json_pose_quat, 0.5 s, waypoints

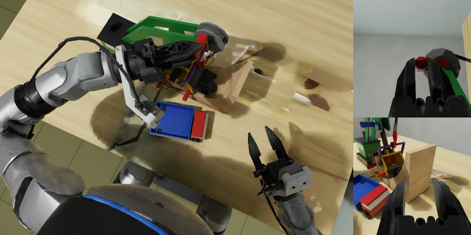R 259 -124 142, 70 71 -2, 71 -70 3, 34. L 299 53 301, 61 -79 8, 0 -9 -100, 14. Camera 107 -5 712, 19 9 -98, 43 -90 0
{"right": {"position": [0.259, -0.124, 0.142], "rotation": [0.260, -0.655, -0.285, -0.650], "gripper": 0.034}, "left": {"position": [0.299, 0.053, 0.301], "rotation": [0.216, -0.237, 0.637, -0.701], "gripper": 0.014}}

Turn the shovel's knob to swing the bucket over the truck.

{"left": {"position": [0.303, 0.077, 0.271], "rotation": [0.222, -0.245, 0.635, -0.699], "gripper": 0.000}}
